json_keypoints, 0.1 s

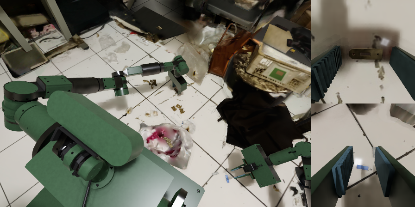R 336 -356 139, -43 37 -82, 66 76 0, 28. L 670 144 22, 8 -4 -100, -46 -89 0, 62. Camera 8 -137 974, 43 30 -85, 57 -82 0
{"right": {"points": [388.3, -401.1, 237.0, 320.5, -374.5, 138.7, 351.9, -338.3, 138.5]}, "left": {"points": [660.5, 149.0, 141.1, 651.4, 108.1, 21.4, 689.2, 180.8, 21.8]}}

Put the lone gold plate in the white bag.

{"right": {"points": [388.4, -401.2, 237.1, 320.5, -374.7, 138.8, 352.1, -338.3, 138.6]}, "left": {"points": [660.8, 149.6, 136.1, 651.6, 109.0, 16.5, 689.2, 181.3, 16.8]}}
